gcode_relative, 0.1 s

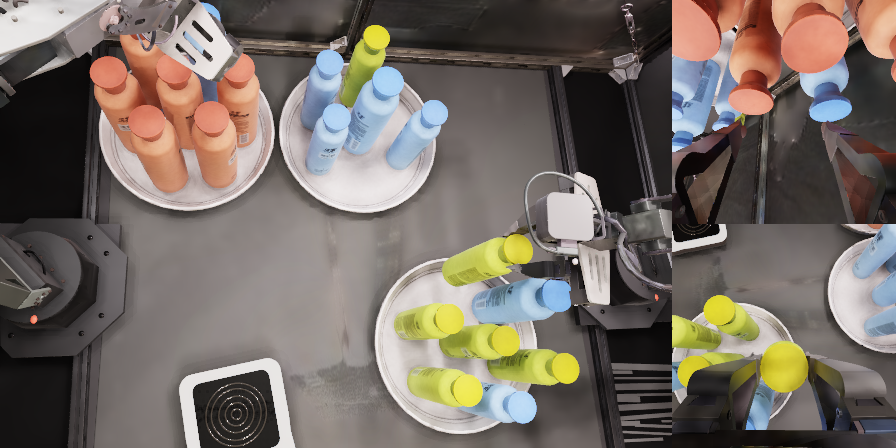R -2 -147 249, 2 50 -87, 100 -6 0, 38. L 274 230 259, 40 -40 -83, 71 70 1, 64. Camera -109 192 846, 23 -18 -96, -5 -98 17

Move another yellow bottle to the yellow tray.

T1 G91 G1 X-5.6 Y1.1 Z-6.9 A0.1 B0.1 C0.8 S0.0
T2 G91 G1 X0.0 Y0.0 Z0.0 A0.0 B0.0 C0.0 S65.6
